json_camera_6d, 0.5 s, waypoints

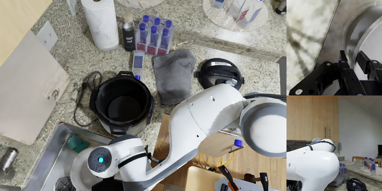R -132 330 825, -1 45 89, -100 7 -4, 26. Camera 1014, 1 -45 -89
{"arm": {"position": [-0.132, 0.330, 0.825], "rotation": [0.083, 0.892, -0.444, -0.997, 0.071, -0.042], "gripper": 0.026}}

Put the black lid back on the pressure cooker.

{"arm": {"position": [-0.108, 0.255, 0.700], "rotation": [0.097, 0.890, -0.445, -0.995, 0.084, -0.049], "gripper": 0.026}}
